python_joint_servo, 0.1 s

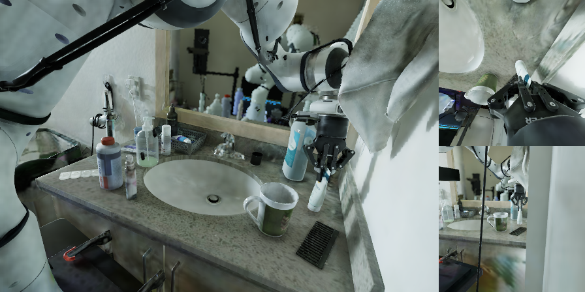R joints -28 34 0 -82 -14 107 128, 576 -361 117, -22 -12 -97, 47 -88 0, 18. Camera -48 -370 409, 81 45 -39, 52 -85 10
arm.servo_j([-0.484, 0.592, 0.002, -1.424, -0.246, 1.869, 2.239])
arm.gripper.move(0.018)

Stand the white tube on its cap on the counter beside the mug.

arm.servo_j([-0.460, 0.576, 0.010, -1.348, -0.232, 1.752, 2.293])
arm.gripper.move(0.000)
